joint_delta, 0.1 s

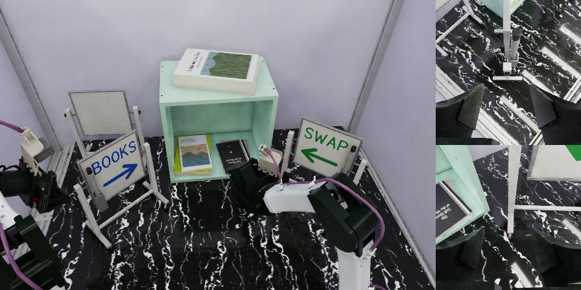R joints 34 108 62 4 66 37, 430 -190 107, 77 -58 -27, -60 -80 1, 76. L joints 38 95 100 -93 59 86, 308 387 267, 55 -65 -52, -76 -65 1, 76. Camera -261 44 926, 73 -6 -68, -9 -100 0

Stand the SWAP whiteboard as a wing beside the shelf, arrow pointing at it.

R513497534389527567501
